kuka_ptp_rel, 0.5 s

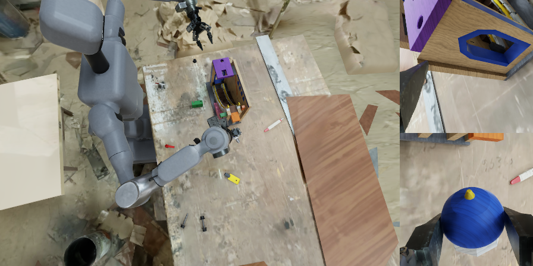R joints 41 22 -54 93 11 -9 -76, 571 -294 234, 42 27 -87, 84 23 48, 51. L joints -43 -6 70 -101 -30 -33 49, 486 241 234, 38 -78 -50, -59 22 -78, 87. Camera 379 -507 1088, 3 26 -96, 100 -8 1

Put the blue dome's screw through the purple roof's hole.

R: PTP_REL {A1 1.63, A2 4.87, A3 -0.67, A4 -2.55, A5 7.29, A6 -0.76, A7 0.35}
R: GRIP(9.8)
L: GRIP(87.1)
